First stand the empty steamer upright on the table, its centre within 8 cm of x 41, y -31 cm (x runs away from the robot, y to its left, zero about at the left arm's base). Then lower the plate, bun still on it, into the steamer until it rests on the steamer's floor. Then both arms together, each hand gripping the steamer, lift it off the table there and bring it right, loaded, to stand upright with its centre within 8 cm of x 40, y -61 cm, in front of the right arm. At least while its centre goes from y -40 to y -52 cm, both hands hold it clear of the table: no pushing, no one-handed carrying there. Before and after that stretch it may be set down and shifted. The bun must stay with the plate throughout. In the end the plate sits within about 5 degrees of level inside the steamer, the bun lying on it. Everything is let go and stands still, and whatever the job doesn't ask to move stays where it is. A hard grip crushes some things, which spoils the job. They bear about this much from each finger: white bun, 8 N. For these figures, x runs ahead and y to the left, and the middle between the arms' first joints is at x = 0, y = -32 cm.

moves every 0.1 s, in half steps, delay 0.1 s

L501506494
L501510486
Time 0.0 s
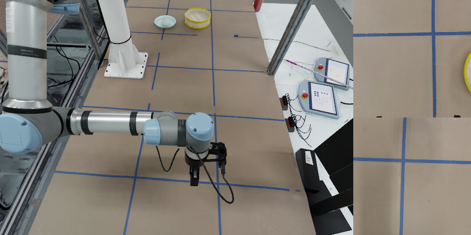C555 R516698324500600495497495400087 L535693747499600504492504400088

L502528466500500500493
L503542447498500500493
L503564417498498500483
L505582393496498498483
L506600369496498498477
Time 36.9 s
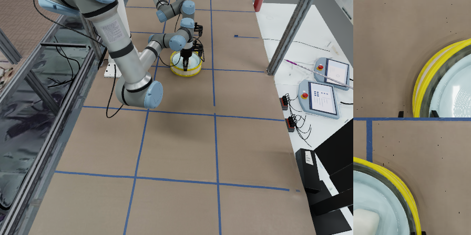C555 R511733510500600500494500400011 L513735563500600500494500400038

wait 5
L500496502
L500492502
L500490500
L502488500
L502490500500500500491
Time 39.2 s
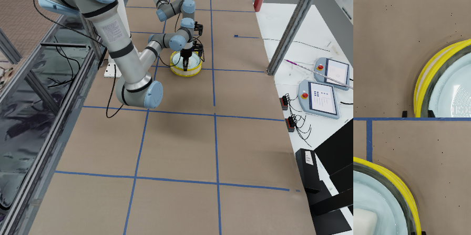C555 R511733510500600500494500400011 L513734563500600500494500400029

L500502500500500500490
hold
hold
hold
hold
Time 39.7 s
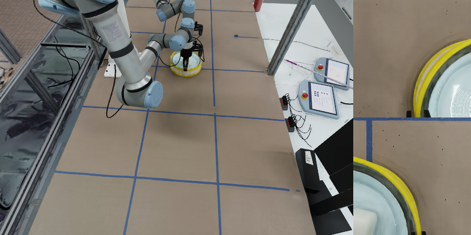C555 R511733510500600500494500400011 L513734563500600500494500400019

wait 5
L500498500500500500493
L500498500500500500493
L500498500500500500481
L500498500500500500481
L500498500500500500486
L500498502500500500488
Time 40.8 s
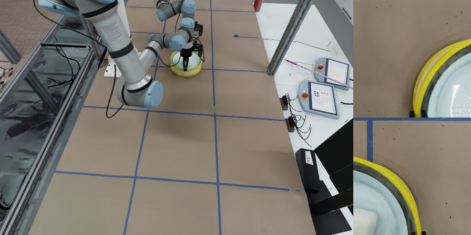C555 R511733511500600500494500400011 L513734563500600500494500400011

L500498502500500500489
L500500502500500500490
L500500502500500500490
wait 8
R500492500 L500492502
R500484500 L500484502
R499462494 L500462498
R501442490 L499442494
R501432468 L499434472
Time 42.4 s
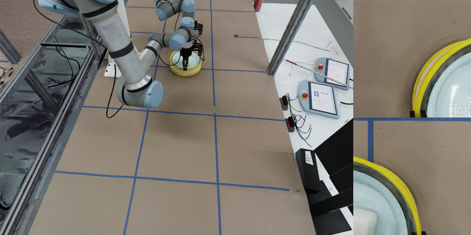C555 R510732511500600500494500400011 L512732563500600500494500400011

R499432448 L499432450
R497448412 L495448414
R494464382 L492464386
R491478354 L489480358
R489488336 L485492339
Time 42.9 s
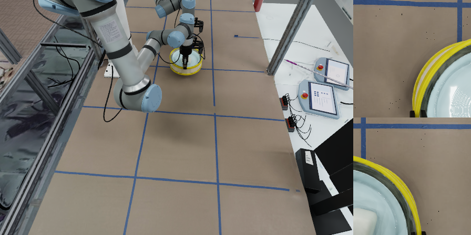C555 R510723501500600500495500400011 L512723554500600500494500400011

R488494326 L484496329
R487496320 L483498323
R487498318 L483500321
R485498317 L483500319
R485498315 L483500317
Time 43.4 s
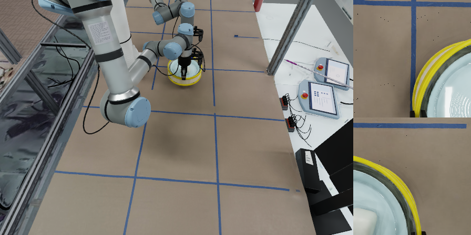C555 R507722476500600500495500400011 L510722528500600500494500400011

R485498315 L483500317
R485496317 L483500319
R485496321 L483500323
R487504338 L483508341
R489514356 L485516359
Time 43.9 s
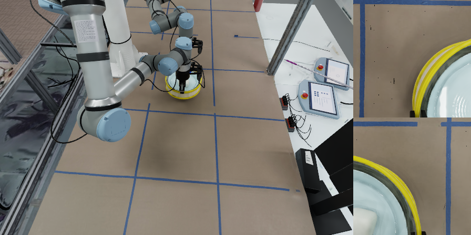C555 R505722449500600500494500400011 L508722501500600500494500400011

R493532394 L487536397
R496550426 L490552429
R499556454 L493558456
R499558474 L495558476
R501550486 L495550488
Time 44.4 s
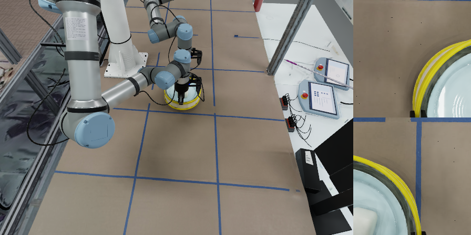C555 R504727434500600500495500400011 L506727486500600500494500400011

R501542492 L495542494
R501528494 L496528496
R502518496 L498518498
R502512496 L498510498
R502506496 L498506500
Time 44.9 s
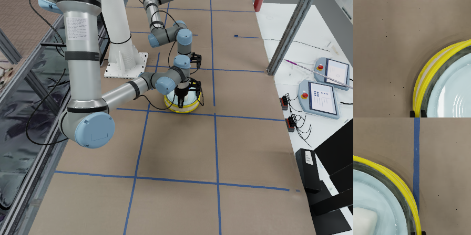C555 R504732433500600500495500400011 L506733485500600500494500400011

R502504498 L498504500
R502504498 L498504500
R502504498
R502504498
R502502498500500500527 L498502500502500500527
R502502498500500500527 L498502500502500500527
R502502498500500500527 L498502500502500500527
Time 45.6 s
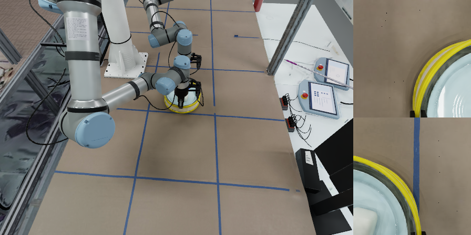C555 R504733433500600500495500400011 L506733485500600500494500400011

R502502498500500500527 L496502500500500500527
R502502498500500500519 L498500498500500500520
L498500496500500500506
hold
hold
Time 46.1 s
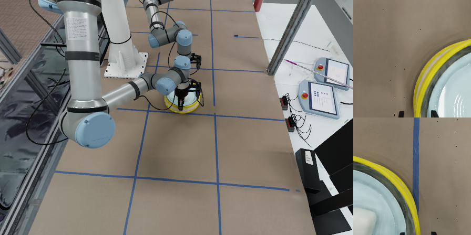C555 R504733432500600500495500400037 L506734485500600501494501400037

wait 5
R498488500 L500488502
R498478500 L500478502
R498446498500500500514 L498448504500500500514
R496420496500500500514 L499420506500500500514
R486386477500500500534 L493388529500500500533
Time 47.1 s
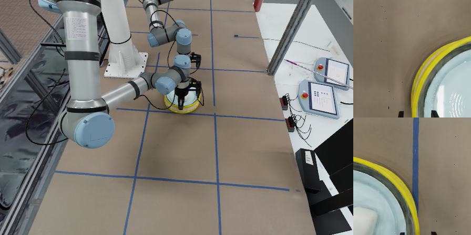C555 R504731432500600500494500400037 L505731485500600500494500400038

R476360460500500500534 L487364548500500500533
R470358449500500500536 L480360560500500500536
R466362443500500500532 L477366567500500500532
R471390451500500500524 L482392560500500500525
R476416460500500500516 L485418550500500500517
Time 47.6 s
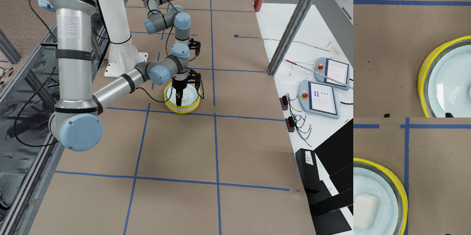C555 R501712427500600500494500400075 L503712490500600500494500400075

R483446474500500500508 L492448535500500500508
R488468483 L496470523
R493482491 L499484514
R496490496 L503494510
R498494498 L503498508
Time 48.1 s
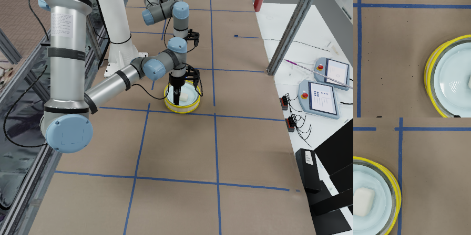C555 R499704423500600500494500400087 L501704495500600500494500400087

L502502504
hold
hold
hold
hold
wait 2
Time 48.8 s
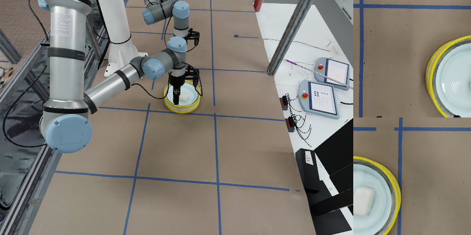C555 R498703423500600500494500400087 L501704496500600500494500400087

hold
hold
L500496498
L500496498
hold
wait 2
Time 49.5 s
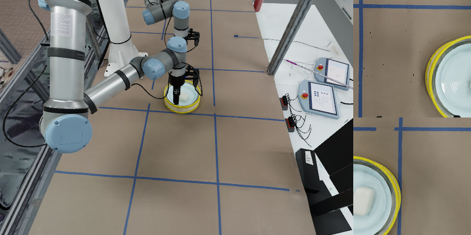C555 R498703423500600500494500400087 L501704495500600500494500400087

hold
hold
hold
hold
hold
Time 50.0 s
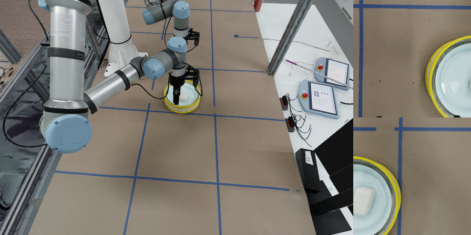C555 R498703423500600500494500400087 L501704495500600500494500400087

hold
hold
hold
hold
hold
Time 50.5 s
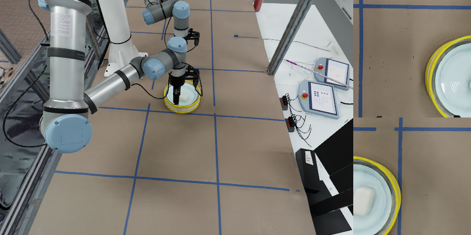C555 R498703423500600500494500400087 L501703495500600500494500400087

done
